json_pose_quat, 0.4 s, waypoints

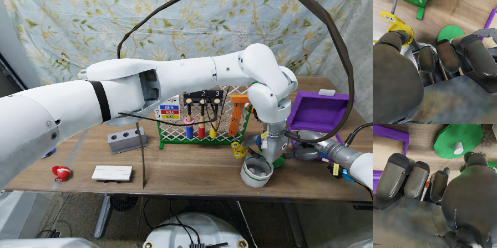R 427 -313 62, 17 47 -87, -95 32 -1, 36, tips -55 -137 236, -54 -184 237, -22 -139 139, -2 -145 134, 13 -153 126. L 402 -167 107, 62 36 -70, -16 -81 -57, 0, tips -45 165 212, -47 176 213, -21 151 135, -3 156 125, 14 163 110. Camera 24 20 630, 69 2 -73, 1 -100 -2
{"right": {"position": [0.427, -0.313, 0.062], "rotation": [0.212, -0.563, 0.786, 0.144], "gripper": 0.036, "thumb": [-0.055, -0.137, 0.236], "index": [-0.054, -0.184, 0.237], "middle": [-0.022, -0.139, 0.139], "ring": [-0.002, -0.145, 0.134], "little": [0.013, -0.153, 0.126]}, "left": {"position": [0.402, -0.167, 0.107], "rotation": [0.257, -0.904, 0.174, -0.294], "gripper": 0.000, "thumb": [-0.045, 0.165, 0.212], "index": [-0.047, 0.176, 0.213], "middle": [-0.021, 0.151, 0.135], "ring": [-0.003, 0.156, 0.125], "little": [0.014, 0.163, 0.110]}}

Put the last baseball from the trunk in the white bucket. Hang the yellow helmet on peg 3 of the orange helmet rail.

{"right": {"rotation": [0.211, -0.562, 0.786, 0.144], "gripper": 0.039, "index": [-0.053, -0.183, 0.237]}, "left": {"position": [0.413, -0.168, 0.106], "rotation": [0.258, -0.903, 0.175, -0.295], "thumb": [-0.045, 0.164, 0.212]}}
